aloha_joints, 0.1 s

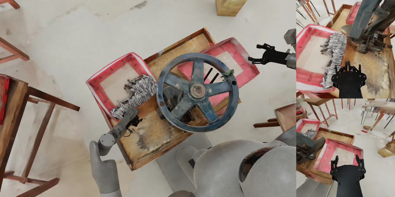R joints -26 41 57 -119 16 57 69, 360 -421 227, 74 32 -59, 40 -92 0, 71. L joints -7 59 14 -107 -24 31 -57, 394 199 89, 29 -67 -68, -92 -40 0, 3. Camera 273 201 1014, 17 -10 -98, -48 -88 0
[-0.126, 1.026, 0.246, -1.868, -0.422, 0.542, -0.997, 0.04, -0.462, 0.722, 0.998, -2.086, 0.282, 0.993, 1.196, 1.00]

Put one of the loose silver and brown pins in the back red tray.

[-0.325, 0.919, 0.321, -1.679, -0.370, 0.608, -0.993, 0.00, -0.462, 0.722, 0.998, -2.086, 0.282, 0.993, 1.196, 1.00]
